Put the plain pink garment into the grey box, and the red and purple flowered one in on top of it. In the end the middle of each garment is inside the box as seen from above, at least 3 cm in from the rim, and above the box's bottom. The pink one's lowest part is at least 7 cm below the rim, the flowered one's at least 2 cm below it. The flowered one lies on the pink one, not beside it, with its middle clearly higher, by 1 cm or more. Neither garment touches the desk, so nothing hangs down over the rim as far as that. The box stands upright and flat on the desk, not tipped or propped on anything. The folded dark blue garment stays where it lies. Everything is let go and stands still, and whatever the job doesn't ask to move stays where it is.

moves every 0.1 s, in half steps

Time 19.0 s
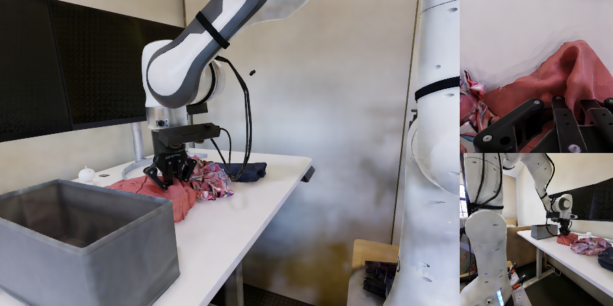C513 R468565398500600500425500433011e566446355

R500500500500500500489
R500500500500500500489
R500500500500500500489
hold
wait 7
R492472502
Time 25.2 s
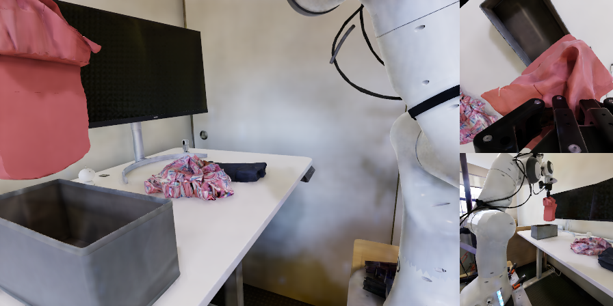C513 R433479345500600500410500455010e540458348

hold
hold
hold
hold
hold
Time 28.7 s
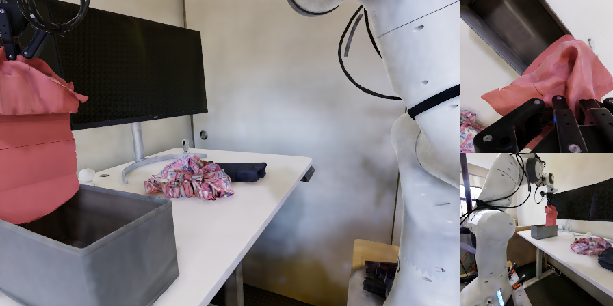C513 R423500347499600501407500464010e540458349

R487586506
R490576506
R496576502
R499576502
R506578497
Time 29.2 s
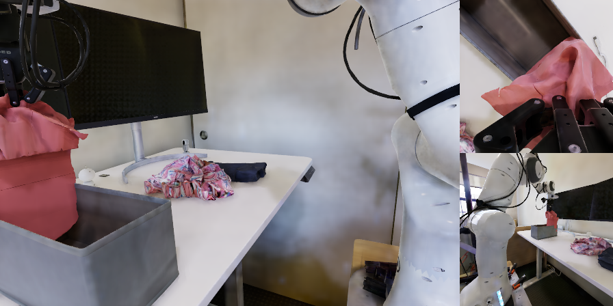C513 R420516349500600501407500465010e540458349

R513580494
R539570481
R562558469
R569542466
R581536460
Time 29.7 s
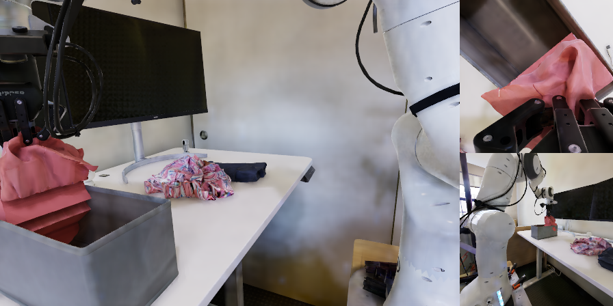C513 R425528346500600501407500463010e545455349

R586536455
R581534457496504500490
R585538454496506500490
R586540453496506500490
R576536457497506501490
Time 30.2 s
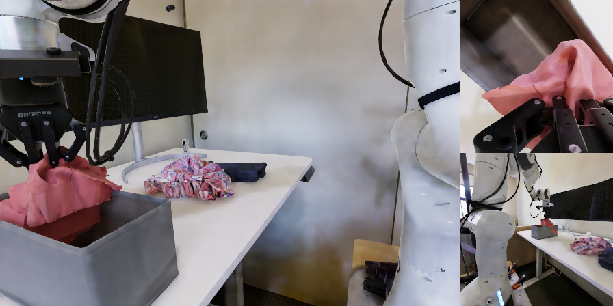C513 R437536341500600501407501463010e555449346

R580536454
R584538452
R575532456496504500490
R572532456496504500490
R564528461495504501490
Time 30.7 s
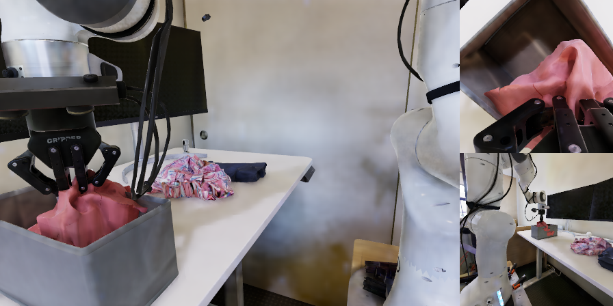C513 R448543335501600502407501463010e564446344

R556524463495506501490
R547518467496506502490
R534510474496506502490
R523510476495506501490
R517512480496504500490
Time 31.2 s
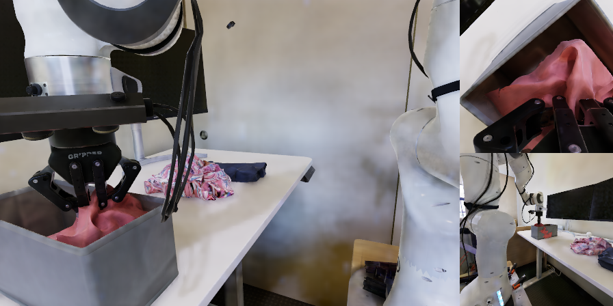C513 R456548332500600502407501463010e569445343

R511514481496504500490
R509516480496504500490
R511520481496504500490
R511526481496506500490
R511526481497506498490
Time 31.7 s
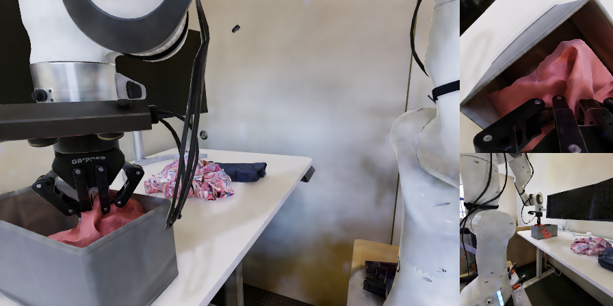C513 R456550332499600502407499463010e570444343

R511522481495504497490
R508518482495504497490
R507514483495504497490
R507514483495504497490
R507514483495504497490
R507514483495504497490
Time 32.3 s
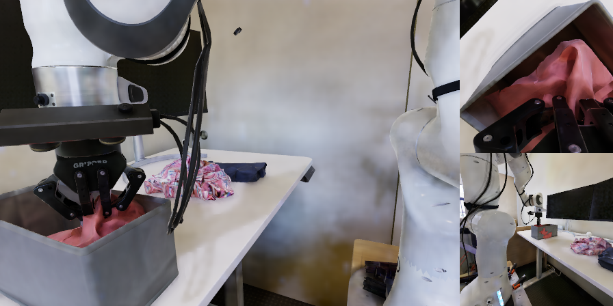C513 R457551331499600501407499464010e570444343

R506514485497504498490
R505512487
R503510488
R502510489
R501510491
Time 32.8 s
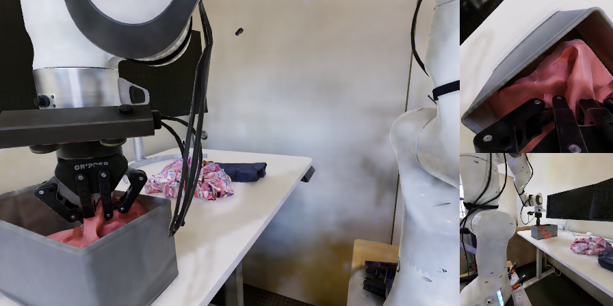C513 R458551330499600501407500464010e570444343

R500510493
R499508495
R499508495
R499508495
R499508495
R499508495
R499508495
R499508495
R499508495
R498508496
R498494496498502499540
R498482496498502499540
R498458496498500499540
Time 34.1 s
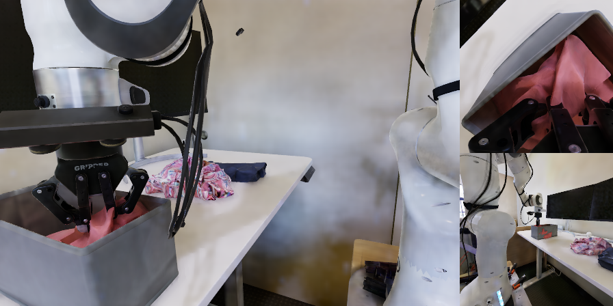C513 R458551330499600500406500465020e570444343

R498432496498500499540
R498388499498496499540
R499352502499492497540
R502336529501482498540
R506336557498472499531
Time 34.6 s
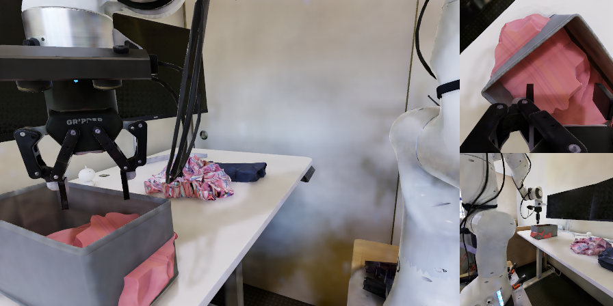C513 R458534330499600501408499461071e576443342

R509378584498470499523
R513418600498472496513
R514450603498476496500
R510468573498482496500
R511476572498482496500
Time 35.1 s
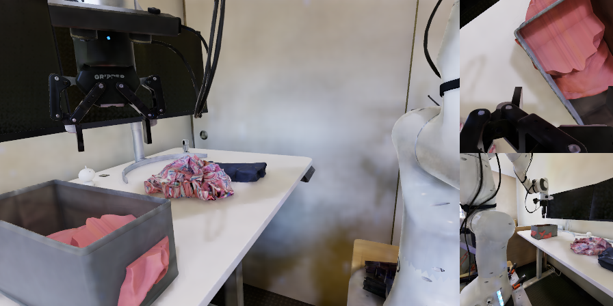C513 R460523346499600500414499449089e580443343

R516478576499482497500
R519478590499480497500
R518480576499484497500
R521482579499484497500
R523482583501482498500
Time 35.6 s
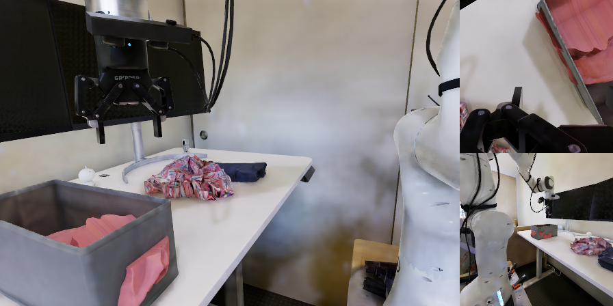C513 R461523360499600499419499442089e580443345

R526484594501480498500
R523484576501484498500
R524484581501484498500
R522484585504484498500
R524484597504480498500
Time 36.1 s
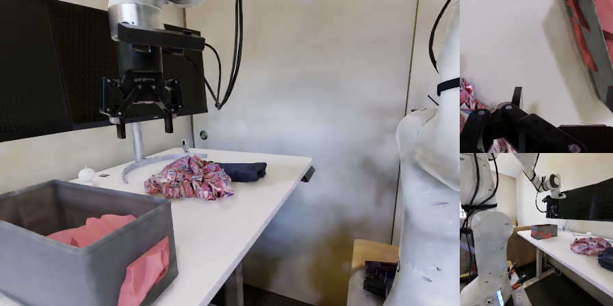C513 R463523372499600498423498436089e581443347

R520484581504484498500
R520486586504484498500
R518486589504482498500
R517488602504480498500
R512488586504484498500
